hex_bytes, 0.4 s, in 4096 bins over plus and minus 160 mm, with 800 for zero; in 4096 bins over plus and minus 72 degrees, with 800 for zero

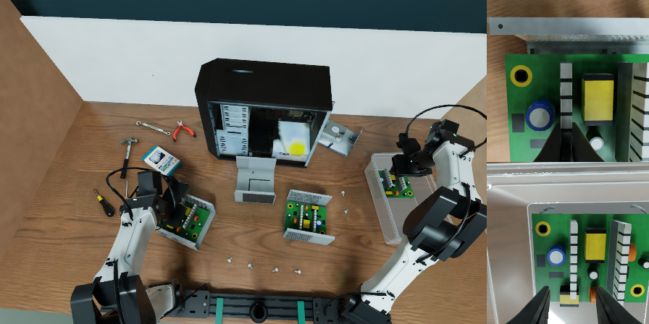R 523 762 397, 0 98 22, 100 0 0, 31. L -219 785 263, 10 95 30, 93 2 -38, 6. Camera 870, 0 87 50, 100 0 0

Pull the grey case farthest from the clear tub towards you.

800800800800800800A7281081F7FA7E080A7FAFFF
